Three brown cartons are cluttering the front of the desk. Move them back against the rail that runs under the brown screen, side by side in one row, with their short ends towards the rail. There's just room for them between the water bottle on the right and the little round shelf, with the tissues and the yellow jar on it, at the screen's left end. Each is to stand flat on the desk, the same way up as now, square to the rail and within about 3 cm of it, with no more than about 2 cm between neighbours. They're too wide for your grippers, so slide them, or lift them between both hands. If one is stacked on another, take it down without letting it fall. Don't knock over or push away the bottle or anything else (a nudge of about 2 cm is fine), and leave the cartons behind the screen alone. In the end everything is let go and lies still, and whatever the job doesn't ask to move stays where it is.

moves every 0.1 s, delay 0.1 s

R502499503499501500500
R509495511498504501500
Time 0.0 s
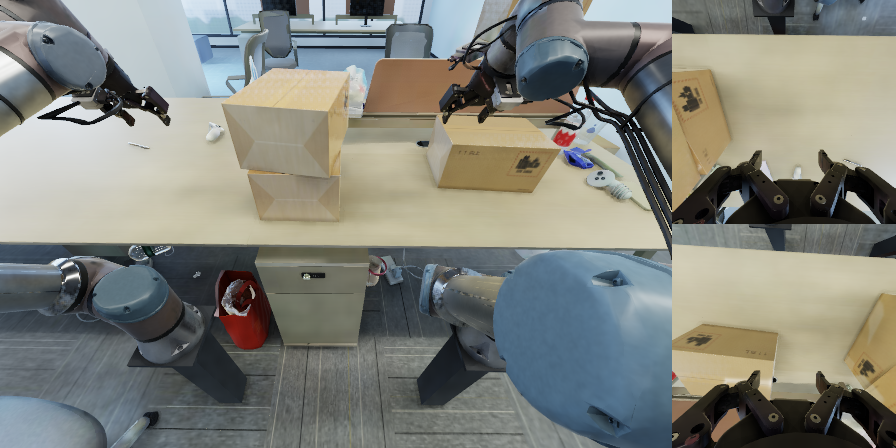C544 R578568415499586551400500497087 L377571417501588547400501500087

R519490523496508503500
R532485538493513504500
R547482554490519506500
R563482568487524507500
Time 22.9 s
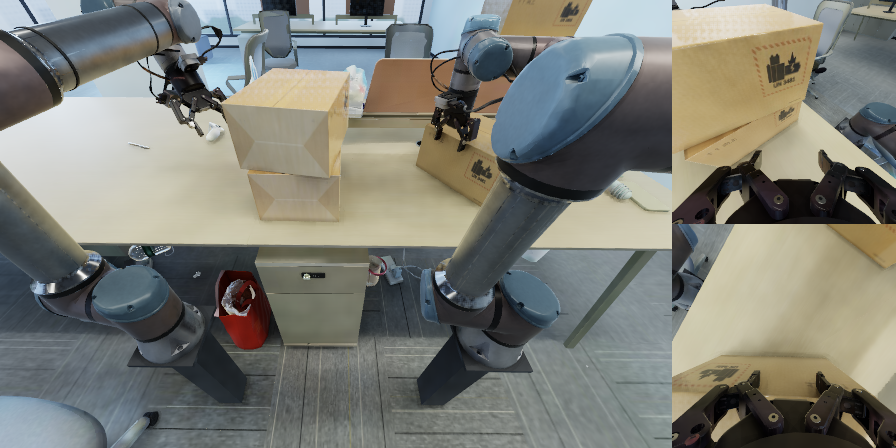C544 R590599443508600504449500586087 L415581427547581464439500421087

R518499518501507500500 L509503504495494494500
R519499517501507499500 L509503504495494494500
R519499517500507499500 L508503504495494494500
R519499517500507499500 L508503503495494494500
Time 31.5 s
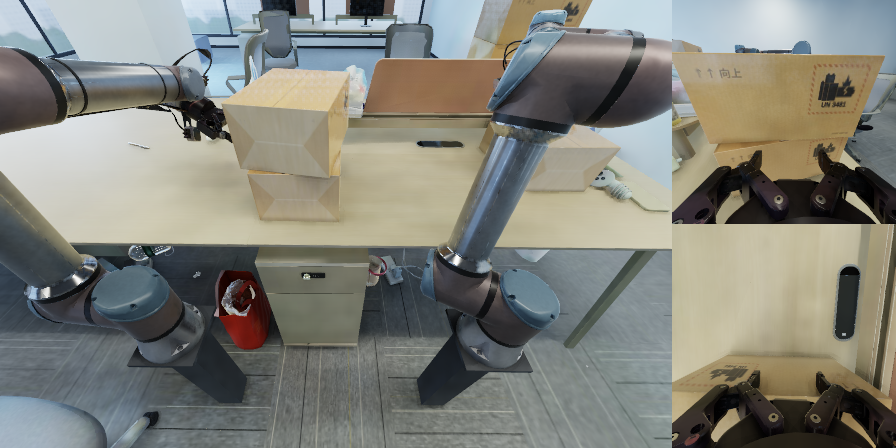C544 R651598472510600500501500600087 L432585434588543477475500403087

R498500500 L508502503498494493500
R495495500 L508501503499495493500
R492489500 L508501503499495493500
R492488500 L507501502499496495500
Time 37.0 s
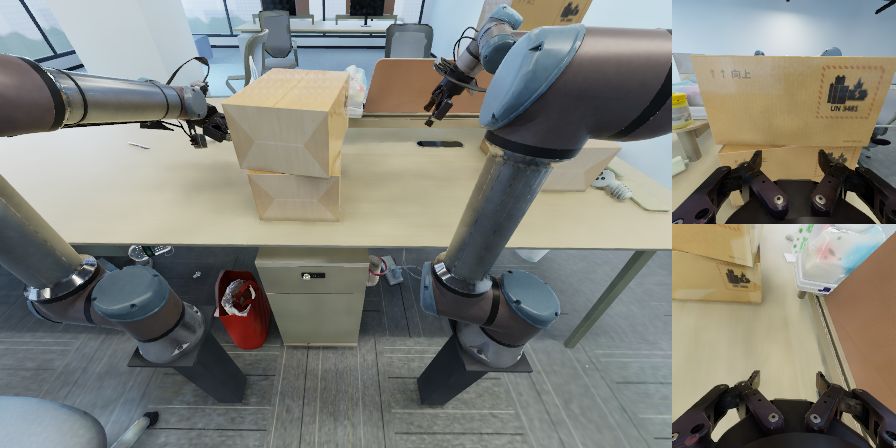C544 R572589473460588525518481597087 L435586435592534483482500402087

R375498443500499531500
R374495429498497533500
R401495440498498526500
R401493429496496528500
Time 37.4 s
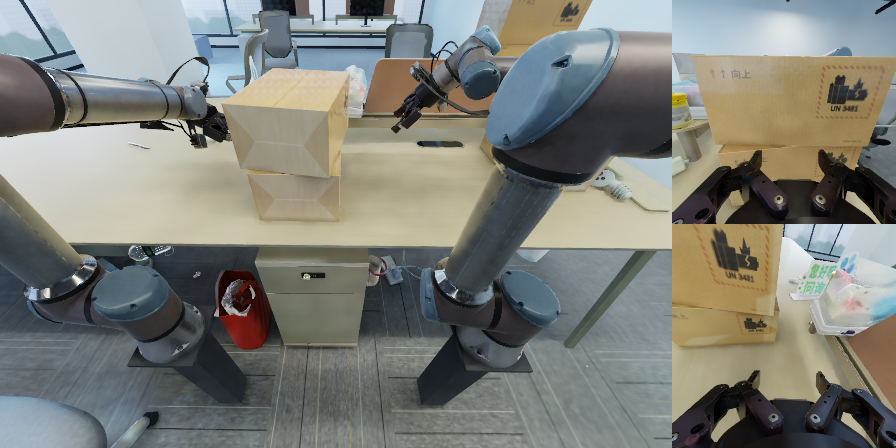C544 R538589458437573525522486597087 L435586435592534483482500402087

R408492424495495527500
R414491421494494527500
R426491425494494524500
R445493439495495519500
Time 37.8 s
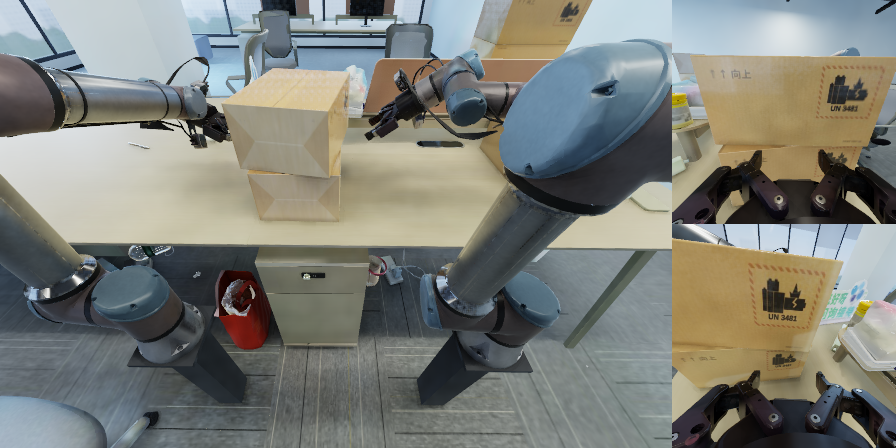C544 R519587443423560520520494598087 L435586435592534483482500402087

R464495458496497512500
R480497475498498507500
R489499486499499504500
R495499493
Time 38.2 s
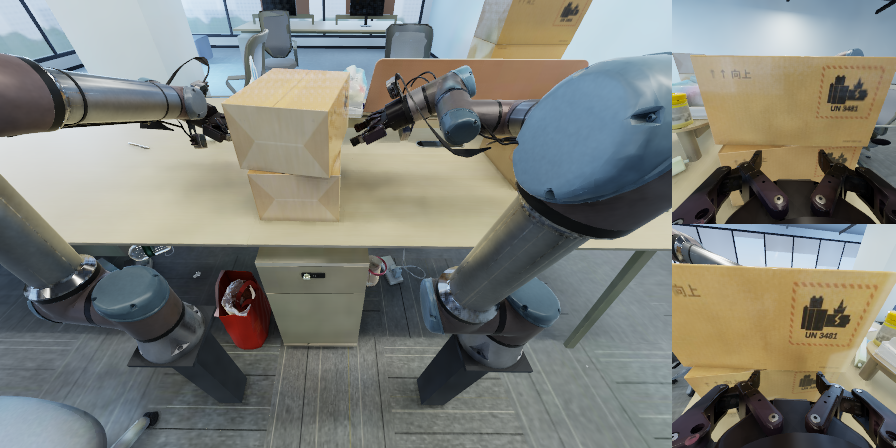C544 R508586431415551515518500598087 L435586435592534483482500402087

R498500496
R499500498
hold
hold
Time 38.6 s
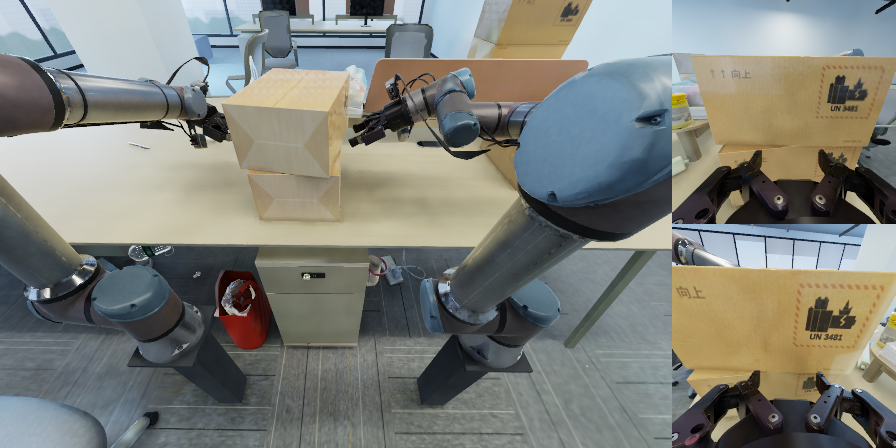C544 R508586431415550515517500598087 L435586435592534483482500402087

hold
R494500499 L496502497500498500500
R488500499 L492503495501496501500
R483500499 L489505492501495501500
R482501501 L486505490501494501500
R482501504499499500500 L484506489500493502500
R482501507500496500500 L484506490500493502500
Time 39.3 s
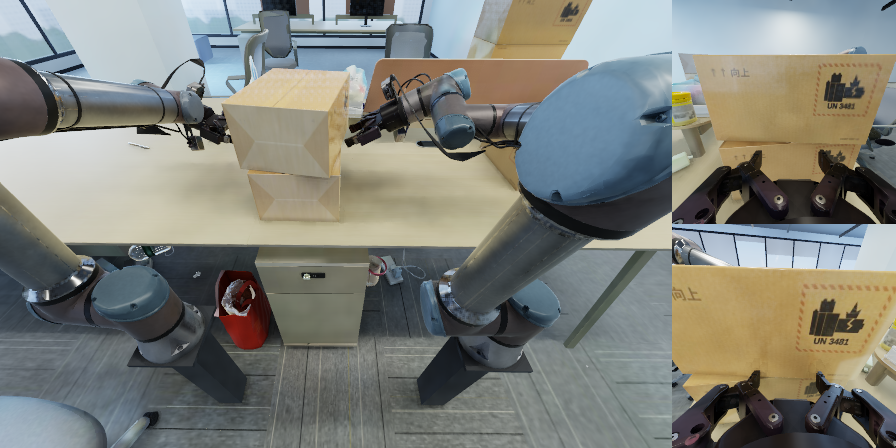C544 R504586430415550515517500598087 L433587433593535488487500401087

R481500510500494500500 L485506490500493502500
R483500510500494500500 L487505492500494502500
R481500510500493500500 L489505493500495501500
R480500510500492500500 L490504493500496501500
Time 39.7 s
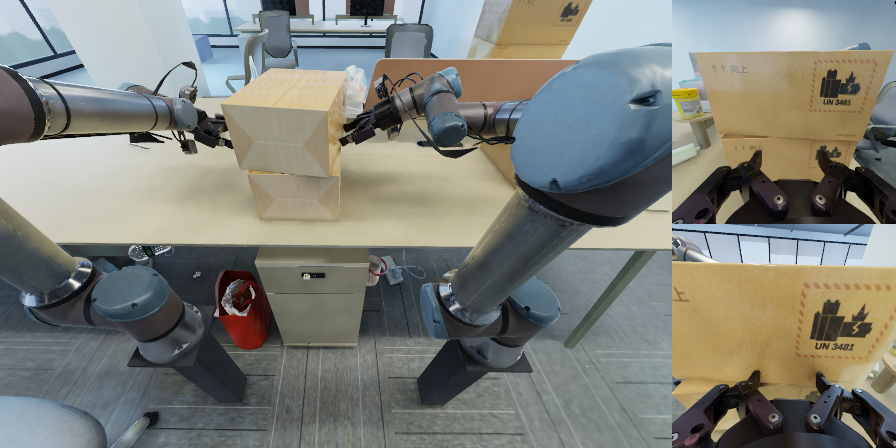C544 R500586433414550511513500599088 L429588431593537493492500400087

R479500511500492500500 L491504494500497501500
R479500511500491500500 L492503494500497501500
R483499509500493500500 L494503496
R494500506500495500500 L495502496
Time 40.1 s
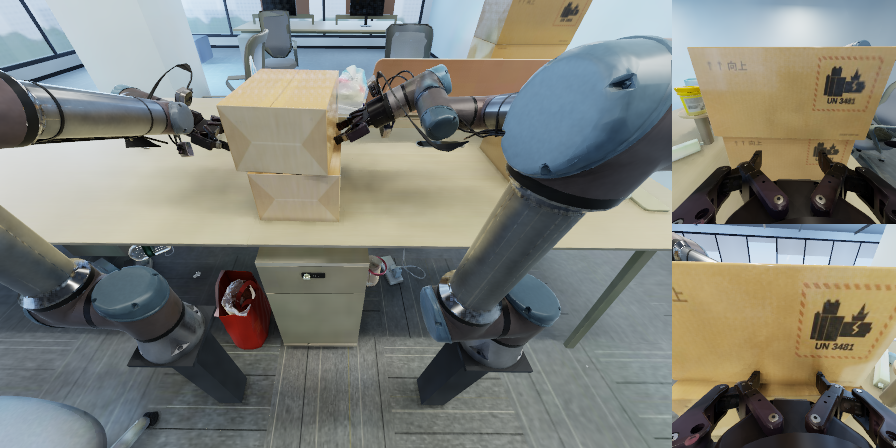C544 R495586435414550505506500600088 L427589430593537495495500400087

R505499503 L495502497500498501500
R514500501 L495502497
R520500501 L495502497
R524499501 L495502497500498501500
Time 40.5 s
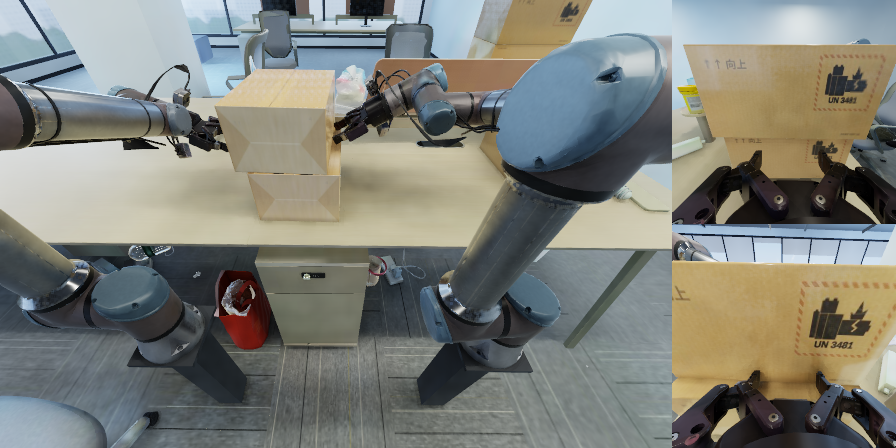C544 R496586436413550503504500600087 L426589429593538496496500400087

R525499500 L496502496
R523499500 L496502497
R520505500 L495503496500497501500
R516510500 L493503495500496501500
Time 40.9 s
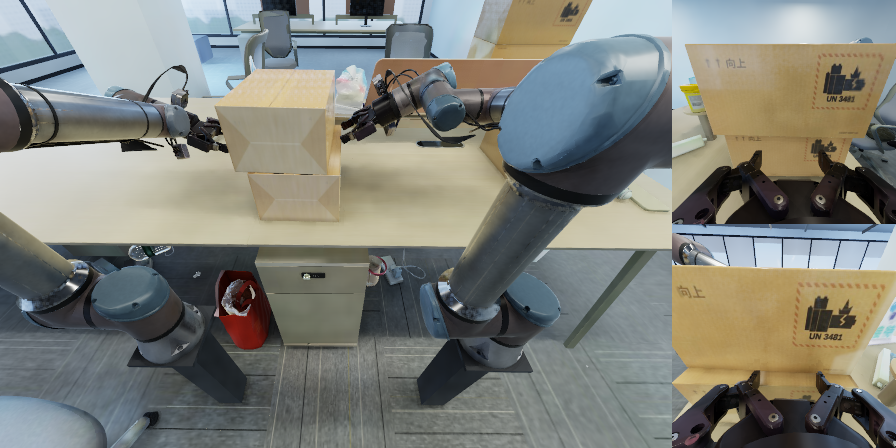C544 R501586436413550503504500600087 L425590428592538498497500400087

R513515500 L492503494500496501500
R509519500 L493503495500496501500
R505521500 L494503496
R503523500 L495502496
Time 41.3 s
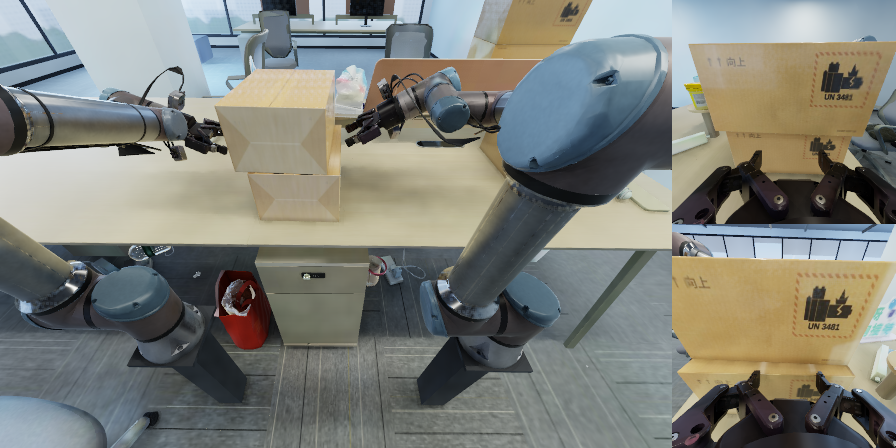C544 R504589436413550503504500600087 L424590427592539501501500400087

R501525501500499500500 L495502497
R500525501 L496502497500498501500
R499525501 L496502497
R499525500 L496502497
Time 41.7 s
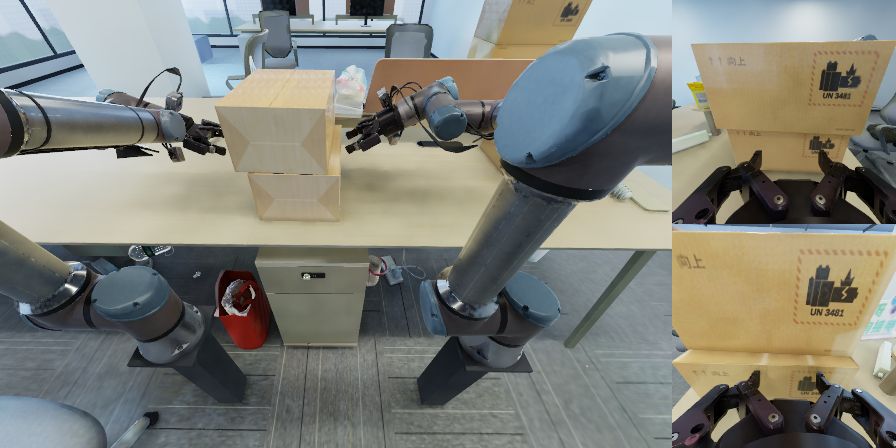C544 R504595436413550503503500600087 L423591427592539502502500400087

R498523500 L496502497
R495518500 L494503496500497501500
R492512500 L492503494500496501500
R489507501 L490504493500495501500
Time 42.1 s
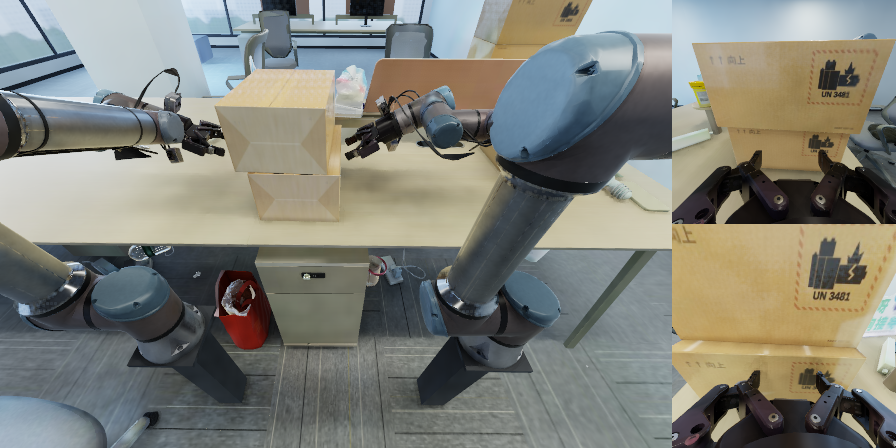C544 R504600436413550502503500600087 L422591426592540503504500400087

R488503502500498500500 L488504492500495501500
R485501504500497499500 L488505492500495501500
R482500505500495499500 L489505493500495501500
R482498506500495499500 L490504494500496501500
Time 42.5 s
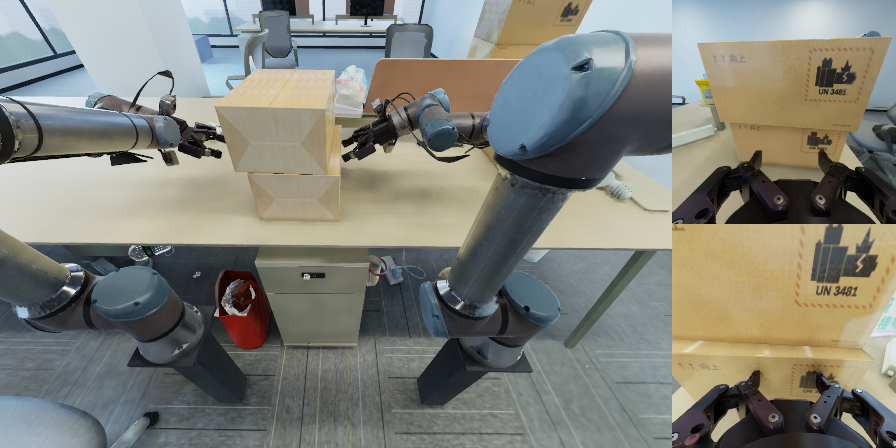C544 R501601437413550501501500600088 L419592424591540507508500400087

R479499506500494499500 L492504495500496501500
R478499506500493499500 L493503495500497501500
R477500506500493499500 L494503495500497501500
R476500506500493499500 L494503496
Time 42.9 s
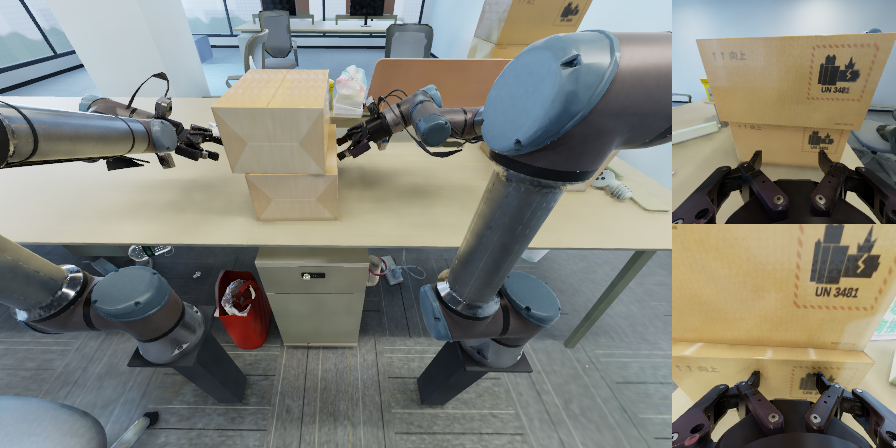C544 R496601438414551497496500600088 L417593423591541510511500401087

R478500505500493499500 L495502496
R500500500500500500500 L500500500500500500500
L500500500
R503500499
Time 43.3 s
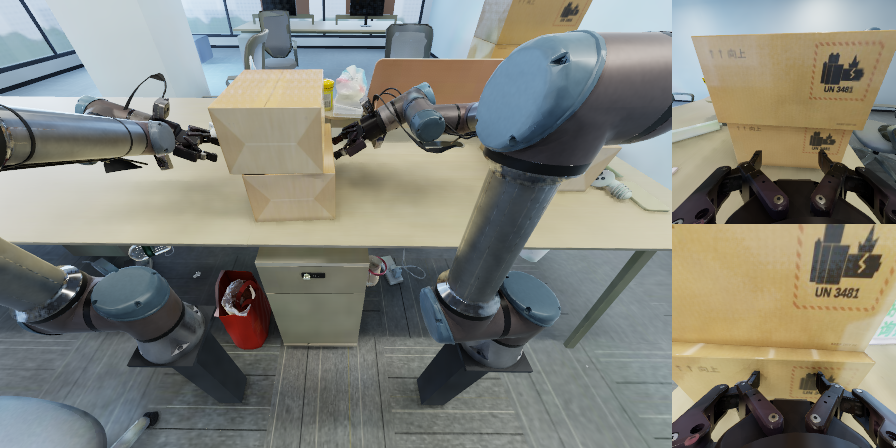C544 R493601439414551495494500600088 L416593423591541511512500401087

R504500499
R503500500
R502500500
hold
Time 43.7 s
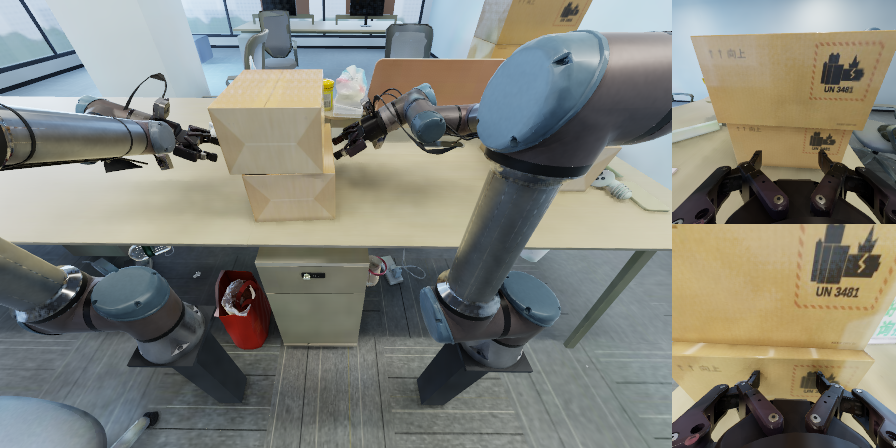C544 R494601439414551495495500600087 L416593423591541510511500401087

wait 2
R503500502
R504500503500499500500
R501500503 L499500499
R498500503 L498500499500499500500
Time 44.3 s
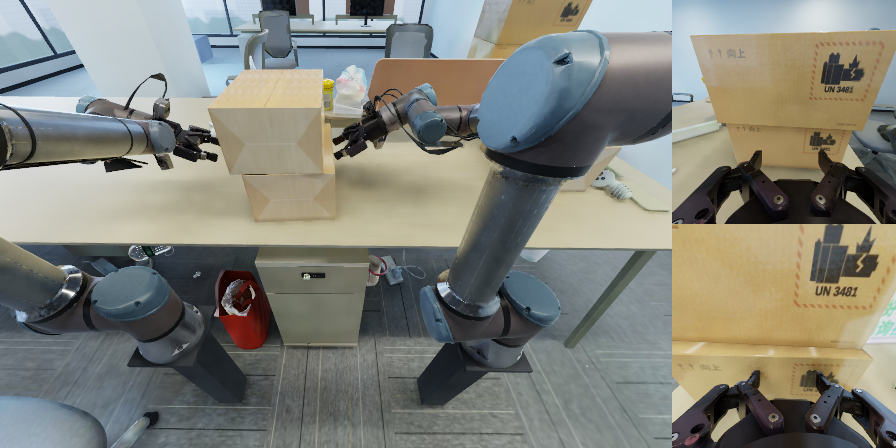C544 R495601439414551495495500600087 L417593423591541510511500401087

R495500503500498500500 L497500498
R493500503 L495501498500498500500
R490499502500497500500 L494501497
R489499502500496499500 L493501496500497500500
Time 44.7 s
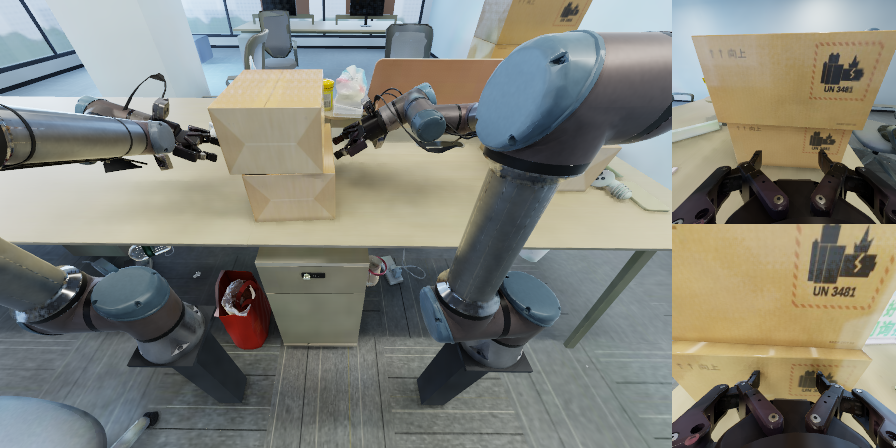C544 R494601439414551495493500600087 L416593423591541511512500401087

R488499502500496499500 L493501496500497500500
R487499502500496499500 L492501495500496500500
R487499502500496499500 L492501495500497500500
R486499502500496500500 L492501495500497500500
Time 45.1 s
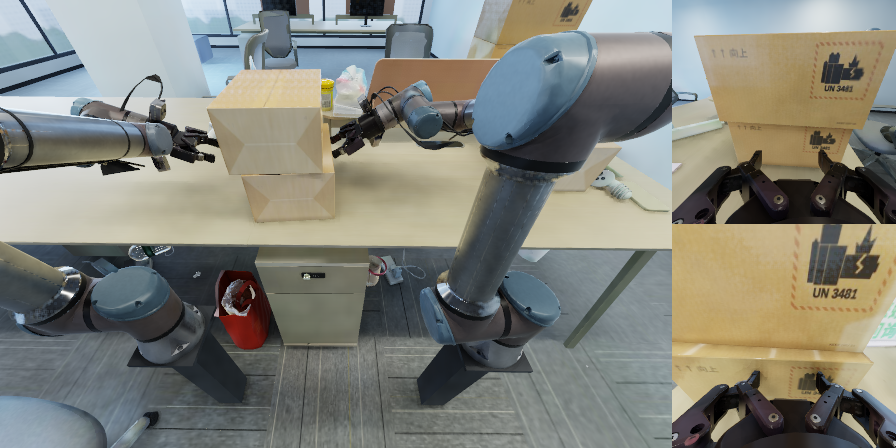C544 R492600440415551492491500600088 L414593422590541513514500401087

R486500502500496500500 L492501495500497500500
R486500501500496500500 L492501495500497501500
R486500501499496500500 L492501495500497501500
R486500501499496499500 L492501495500497501500
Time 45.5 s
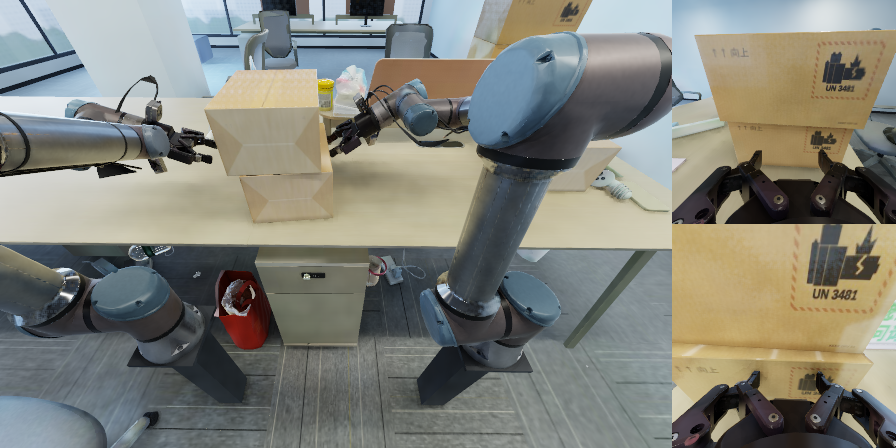C544 R489600441415552490488500599088 L413594421590541515516500401087

R486500501499496499500 L492501494500497500500
R486500501500496499500 L492501494500497500500
R500500500500500500500 L500500500500500500500
R500500500 L500500500
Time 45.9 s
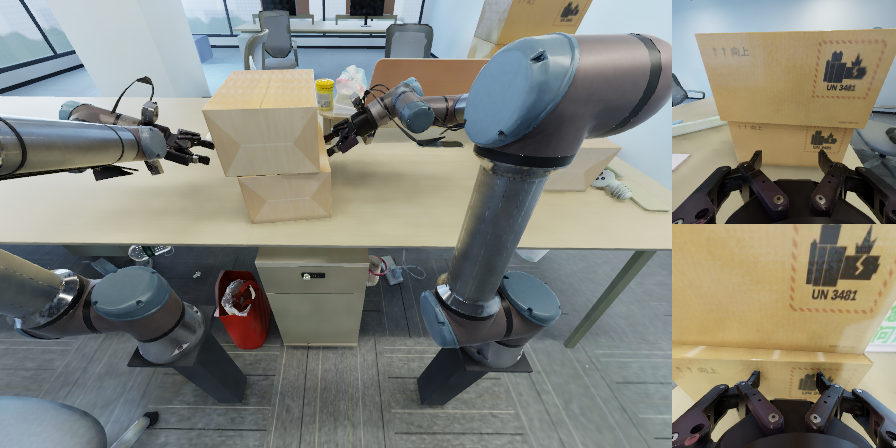C544 R487600441415552488486500599088 L411594419589541517519500402087

R506500498
R507500498
R506500499
R504500499
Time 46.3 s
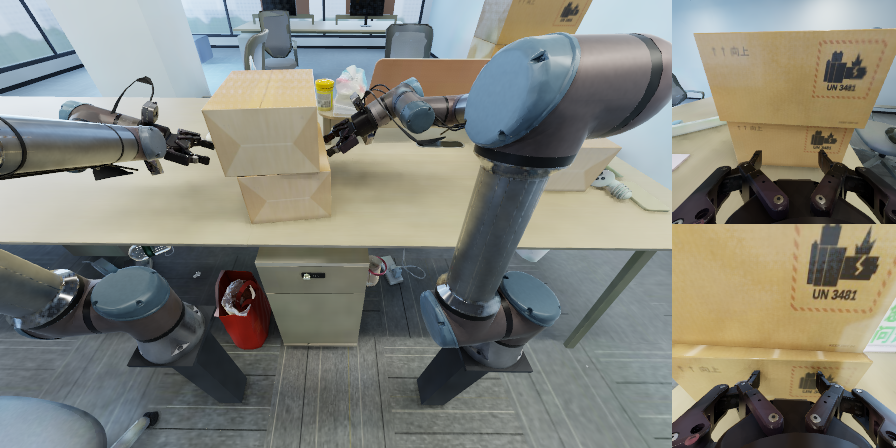C544 R488600441415552488486500599087 L411594420590541516518500402087

hold
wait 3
R503503501
R507506501
R506512501
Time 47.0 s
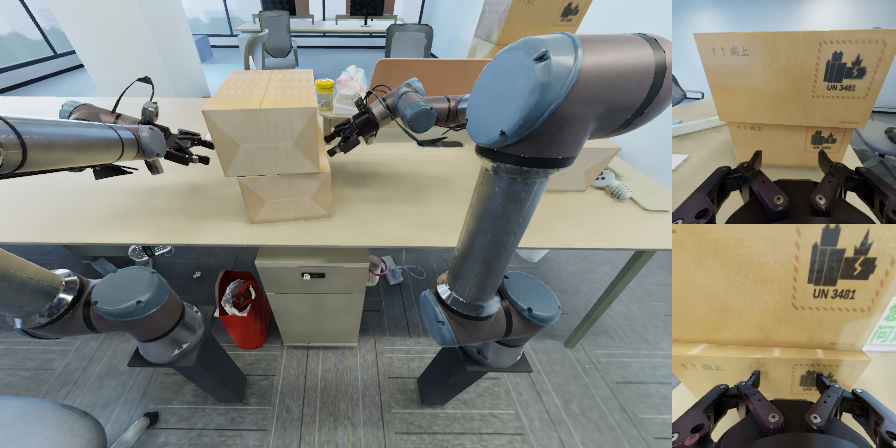C544 R489600441415552488486500599087 L411594420590541516518500402087

R505517500500500499500
R503521500
R502524500500500498500
R501526499
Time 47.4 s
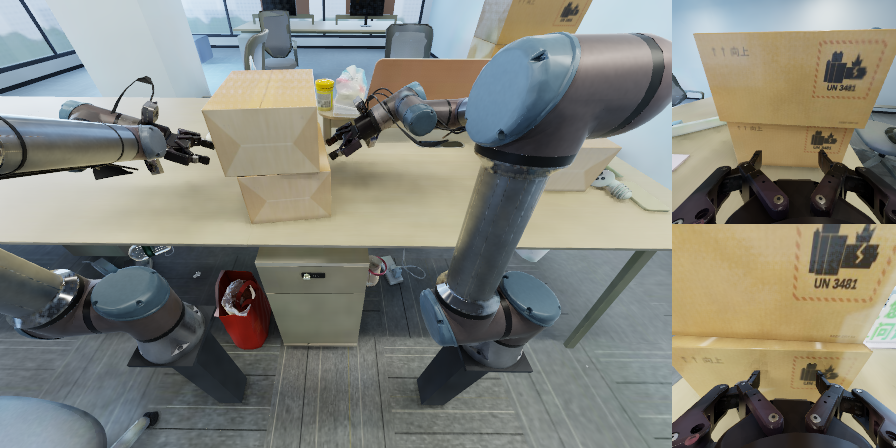C544 R490604441416552488486500599087 L411594420590541516518500402087

R501526499500500498500
R500527499500500498500
R500526498
R499526498500499497500
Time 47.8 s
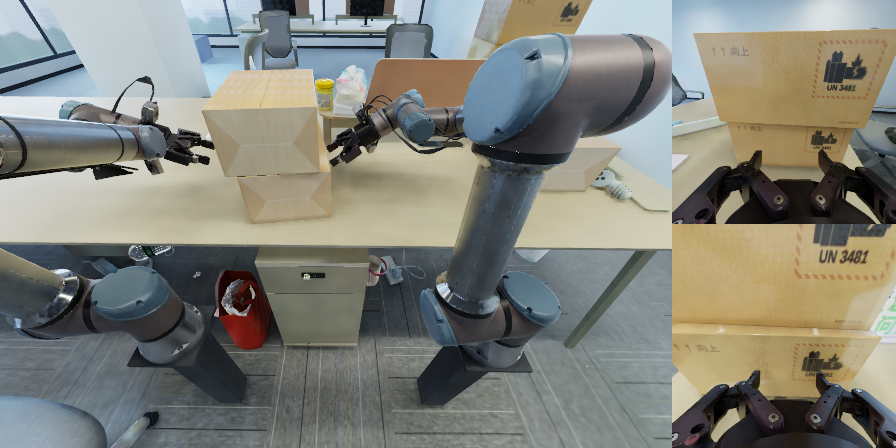C544 R490610441416553489487500599087 L411594420590541516518500402087

R499526498
R499527498
R499527498500500498500
R499527498500500498500
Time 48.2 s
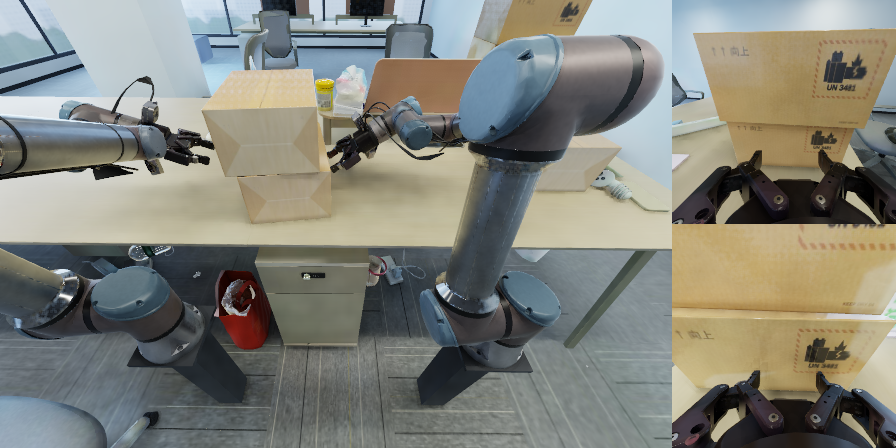C544 R490616440417555488486500599087 L411594420590541516518500402087

R499527498
R499527498500500498500
R499526498
R496522498
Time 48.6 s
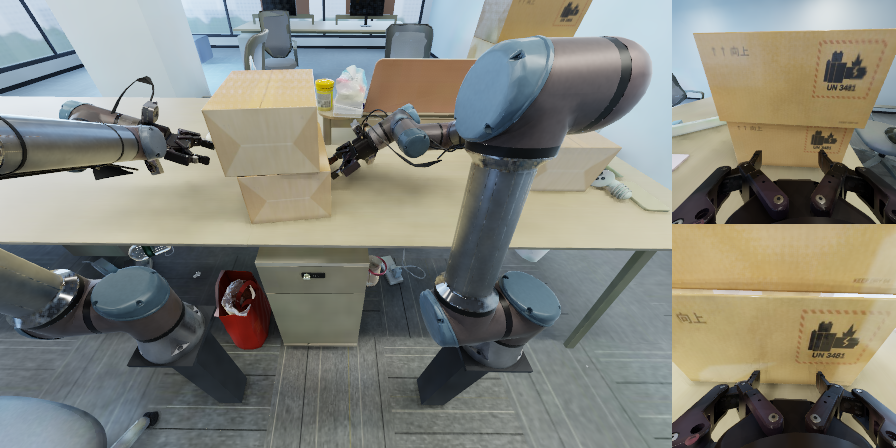C544 R490622440418556488486500599087 L411594420590541516518500402087

R493517498
R491511498500499499500 L499500499500499500500
R490506499 L498500499
R490503500500498499500 L497501498
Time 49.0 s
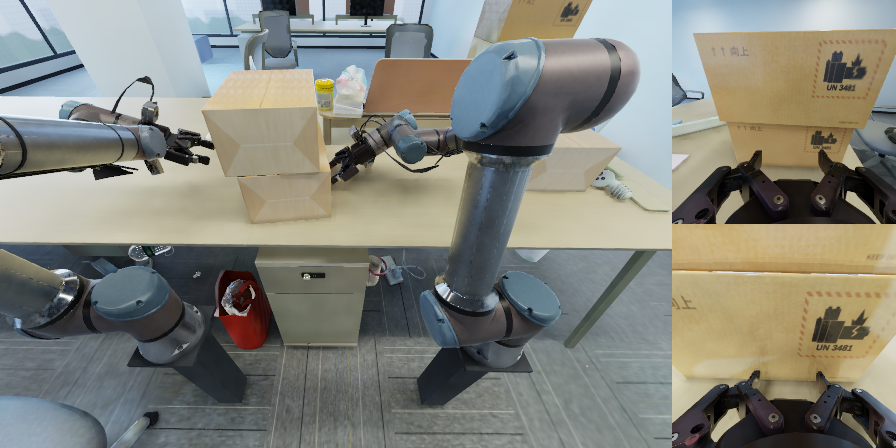C544 R489626439418557488486501599087 L411594420590541516518500402087

R490500501 L495501497500498500500
R489498502500497499500 L494501496500497500500
R488498502500497499500 L493501496500497500500
R487498502500496499500 L492501495500497500500
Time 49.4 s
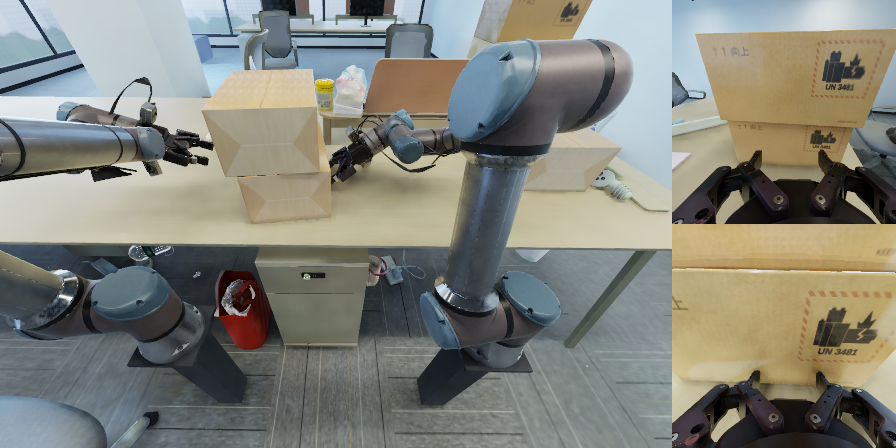C544 R487626440419557487484501599087 L410594419589541518520500402087

R485497501501496499500 L492501495500497500500
R485498501500496499500 L491501494500496500500
R485499501500496499500 L491501494500496500500
R484500501500496499500 L491501494500496500500
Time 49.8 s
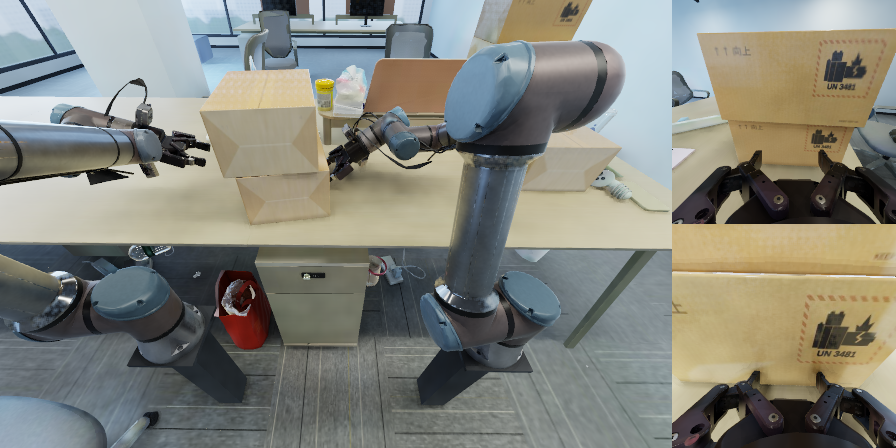C544 R484625440420558485482501598088 L408594417589541520522500403087

R484500501500496500500 L491501494500496500500
R484500501500496500500 L492501494500497500500
R484500500500496500500 L492501494500497500500
R484500500500496500500 L492501494500497501500
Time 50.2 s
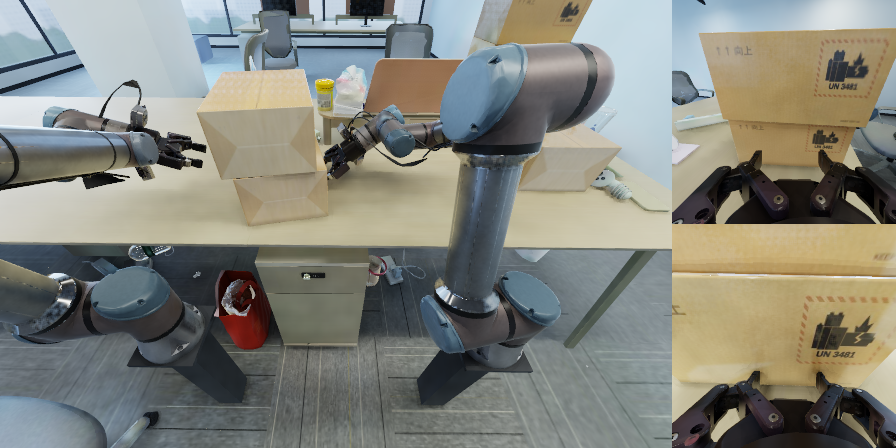C544 R482625441421558483479501598088 L406594416588541523525500403087

R500500500500500500500 L500500500500500500500
L500500500
hold
R502500499
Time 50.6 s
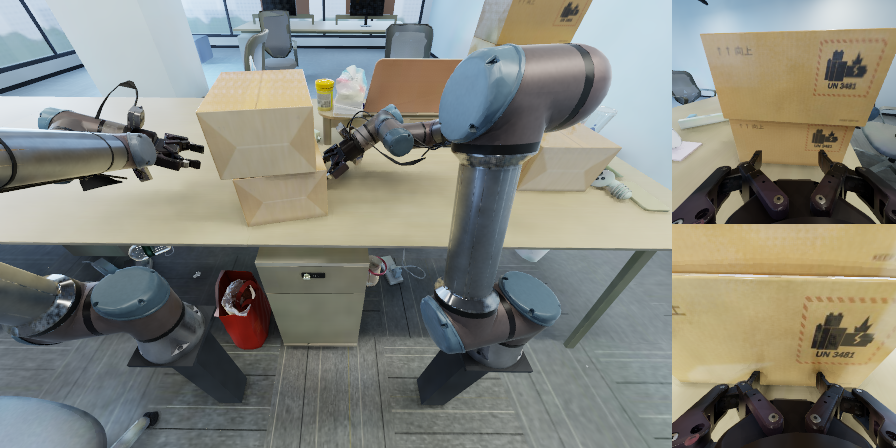C544 R481625441421558482478501598087 L405594415588541523526500403087

hold
hold
hold
hold
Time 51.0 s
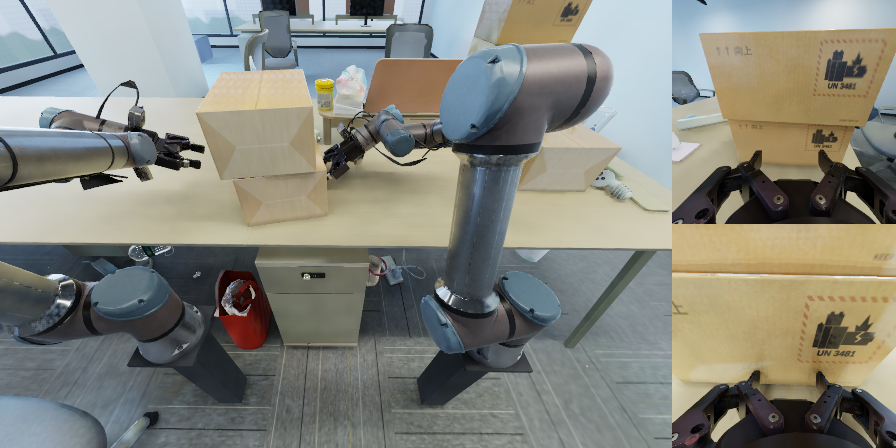C544 R482625440421558482479501598087 L406594416588541523525500403087

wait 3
R504496501 L502501500
R508492502 L505502501
R508492502 L505502501
R507487501 L505503500
R505483501500500501500 L504503500
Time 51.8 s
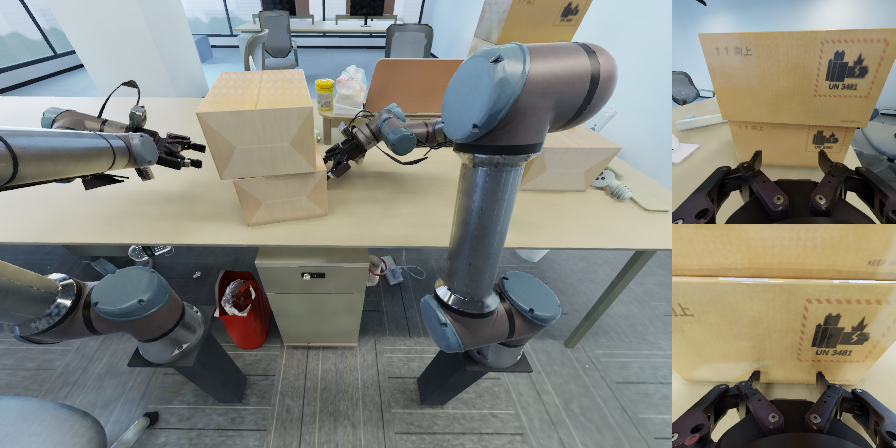C544 R483623441421558483479501598087 L406594416588541523525500403087

R503479500 L503502500
R502476500500500502500 L503502500
R501475499 L503502500
R501474499 L503502500
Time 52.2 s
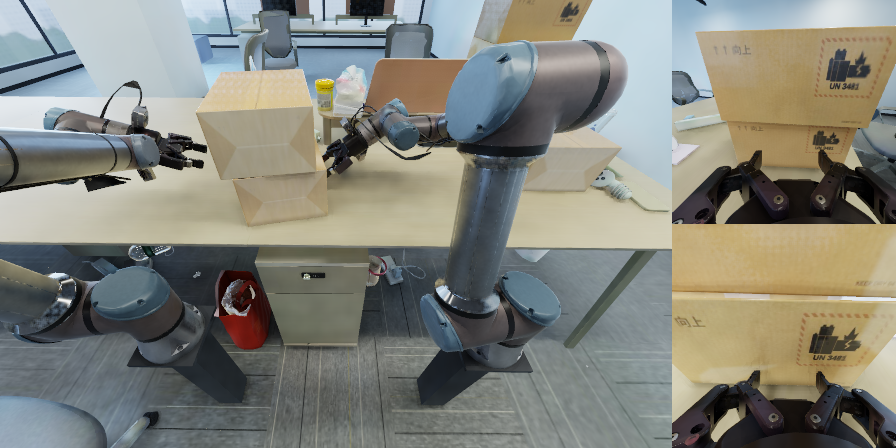C544 R484618441420557483479501598087 L407594416588541523525500403087

R501474499500500502500 L503503500500500499500
R500475499 L503503500
R500475499500500502500 L503503500
R500475499 L503502500
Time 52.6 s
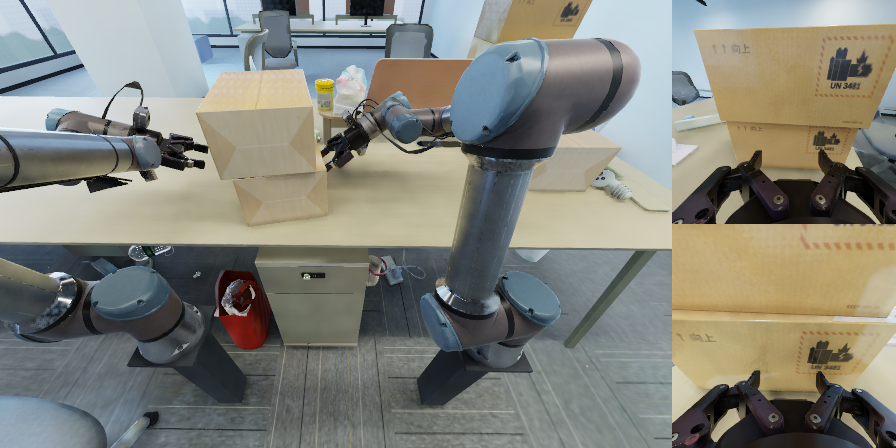C544 R484613440419556483479501598087 L408595416588541523525500403087

R501475499500500503500 L503502499
R501474499 L503502499
R501474499 L503502499
R501474499500500502500 L502502500
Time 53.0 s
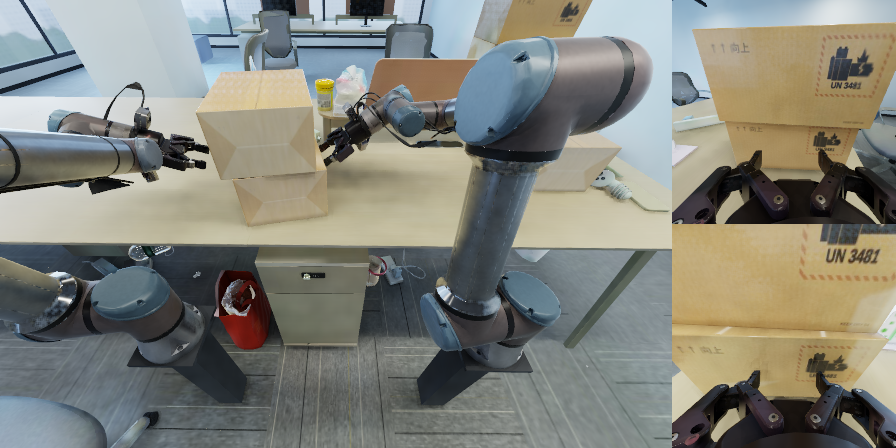C544 R484607440418555483479500598087 L409595416589540523525500403087

R501474499 L502502500
R500475499499500502500 L502502500500501500500
R500475499 L503502500
R500475499499500502500 L503502500
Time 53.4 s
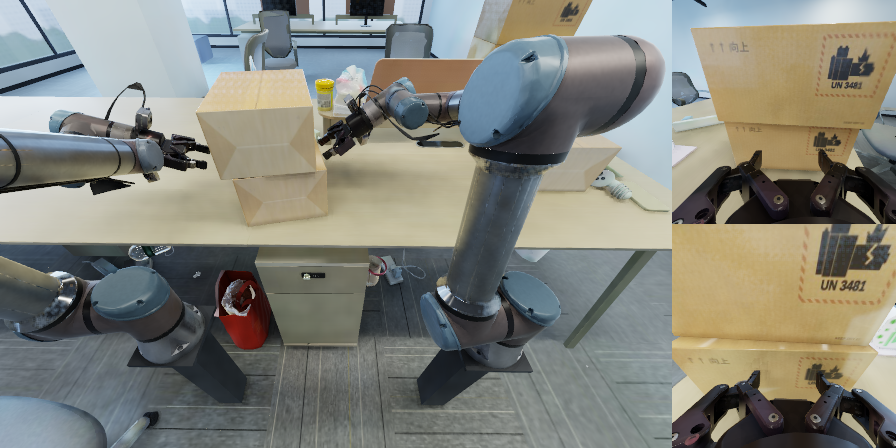C544 R484601440417553482479500598087 L409595416589540523525500403087

R501474499 L503502500
R501474499500500502500 L503502500
R501474499 L503502500
R501474499500500503500 L503502500
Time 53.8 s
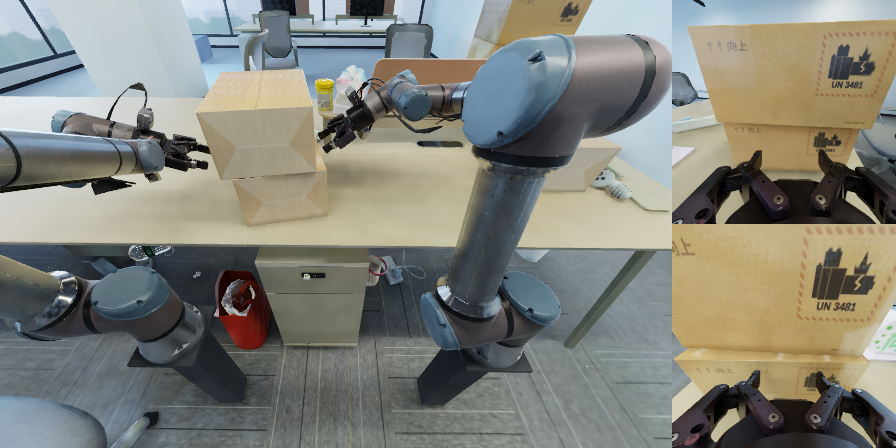C544 R485595439417552482479501598087 L410595417589540522524500403087

R501474499 L503502500
R501475499 L502502500
R495480497500501503500 L503502500
R490485494500502503500 L503502500500501499500
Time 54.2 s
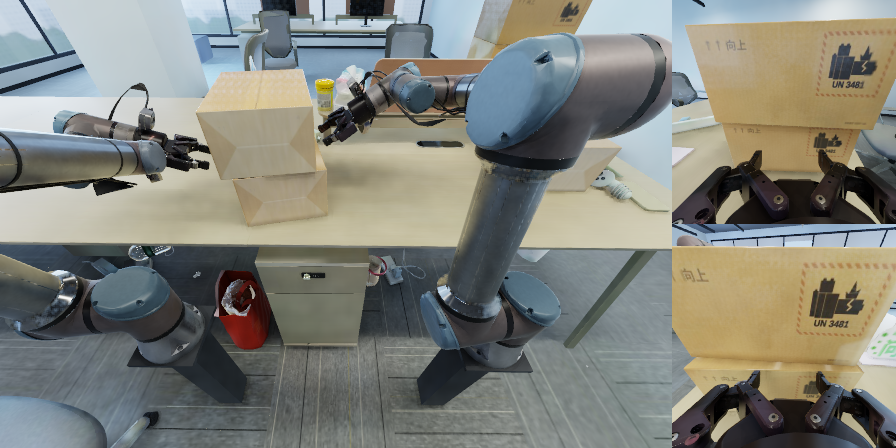C544 R485589439416550482480500598087 L411596417589540522524500403087

R484490491500503503500 L504503500
R480494489499503503500 L504503500
R479496487499503503500 L504503500
R480498490499502502500 L506503500
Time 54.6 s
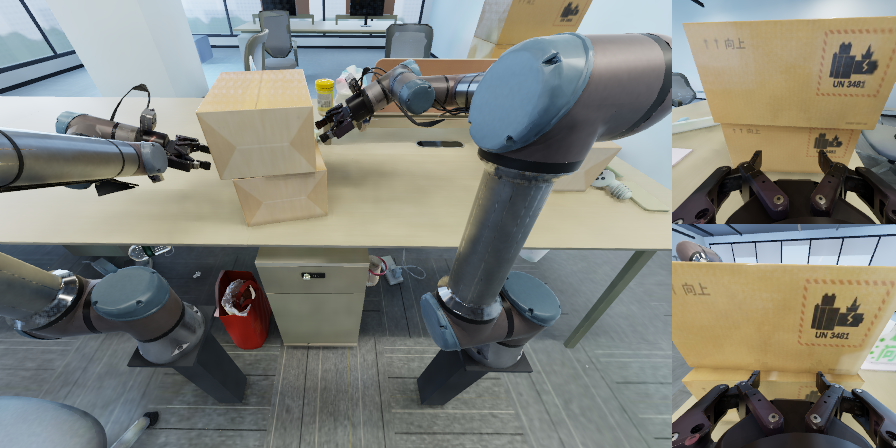C544 R481587437414548484482500598087 L412596417589539522523500403087

R482499492 L508503500
R482499495500499501500 L509504501
R482500498500497501500 L510504501500501499500
R482501500500496500500 L510505501
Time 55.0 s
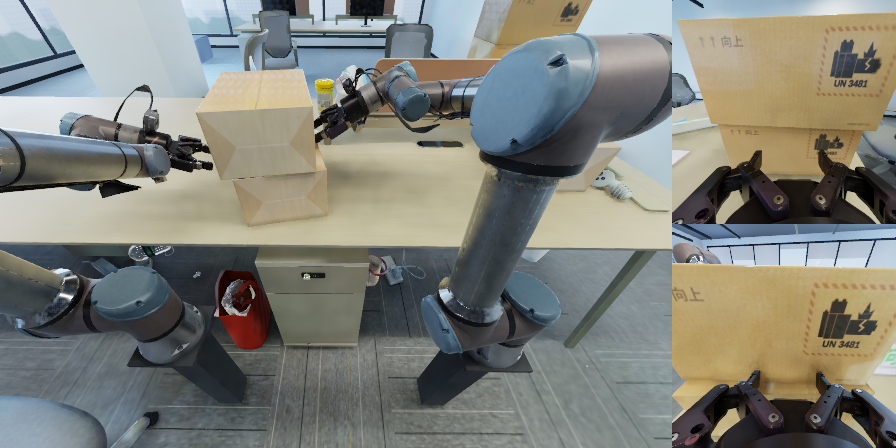C544 R477586435413547485483500599087 L414596417590539521523500403087

R483500501500496500500 L511505501
R486500500500497500500 L511505501
R490501500 L511505501500501499500
R500501499 L510504501
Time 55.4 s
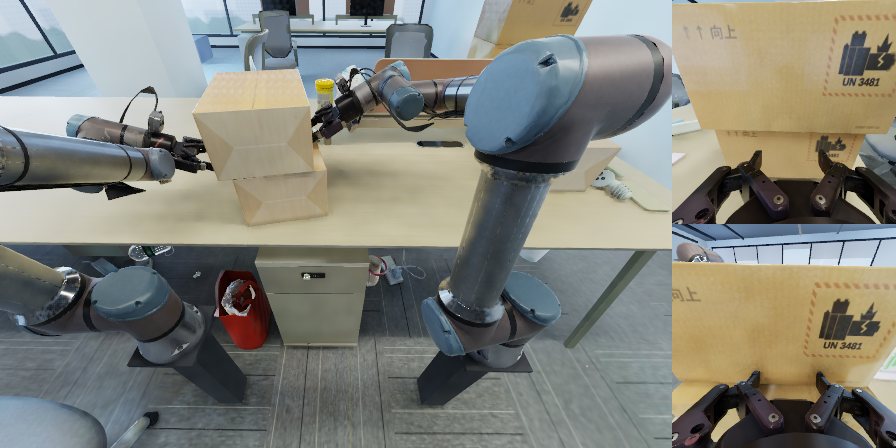C544 R474586436414547482480500598088 L416597417590538521522500403087

R508502497500499501500 L508504501
R515502496 L507503500
R520502496499499502500 L506503500
R518502497 L505502500
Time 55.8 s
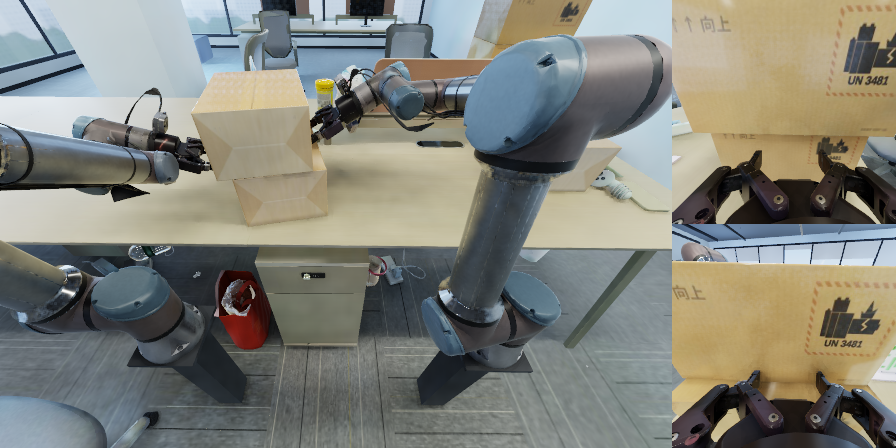C544 R476586435413547482479500598087 L418598418590538520522500402087

R519502496 L504502500
R520502496499500502500 L504502500
R522502496 L504502501
R523502496 L505502501
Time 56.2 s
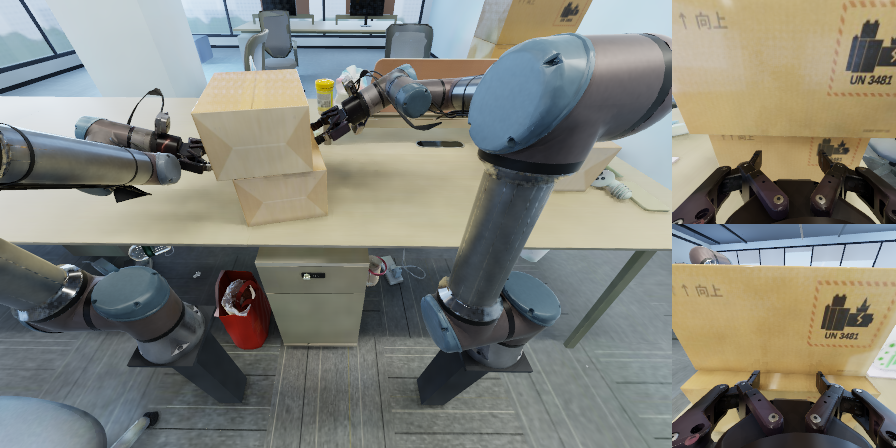C544 R480587434413545481479500598087 L419598418590538520522500402087

R520502496 L504502501
R514507497500500502500 L504502500
R508511498500500503500 L504501500
R504515499500500503500 L504501500
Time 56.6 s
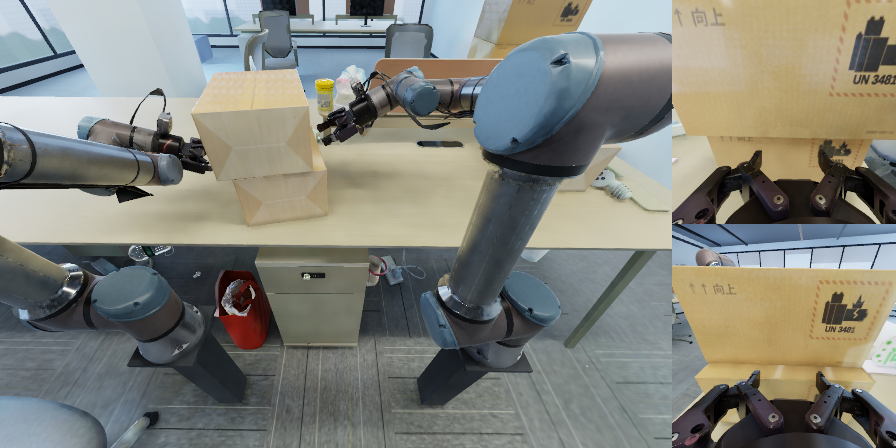C544 R485588434412544481479500598087 L420598418590538520522500402087

R501517499499500503500 L504501500
R500518500499500503500 L504501500
R500517500 L503502500
R500515500 L503502500
